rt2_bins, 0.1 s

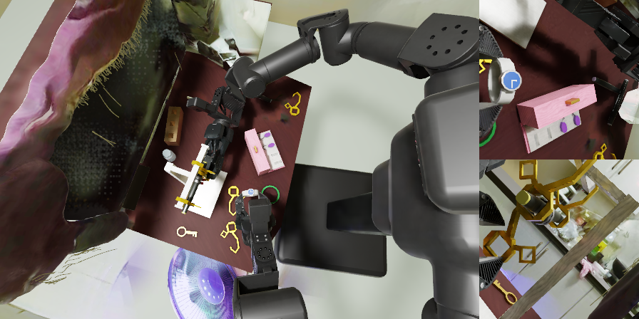R 472 1 143, 9 99 -9, 71 -13 -70, 35. L 328 44 130, 19 -67 -71, -97 -26 -2, 48. Camera 348 126 859, 4 -25 -97, -99 -17 0

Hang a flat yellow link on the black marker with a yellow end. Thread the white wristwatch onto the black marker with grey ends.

0 128 128 127 128 128 128 255 128 128 128 128 128 128 243
